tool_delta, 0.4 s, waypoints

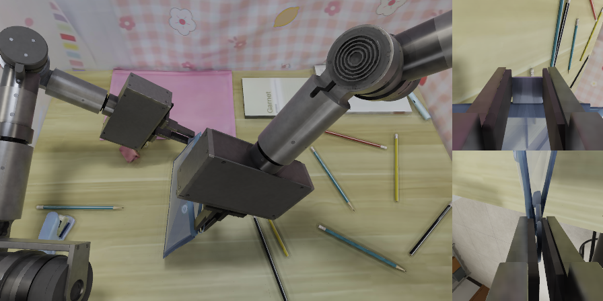R -26 413 107, -50 83 -26, 86 50 -4, 4. L -77 500 318, 82 58 -5, 57 -80 17, 16. Camera 586, 2 87 49, 100 -2 0

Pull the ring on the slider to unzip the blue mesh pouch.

R497500500500500500514 L500500500500500500484
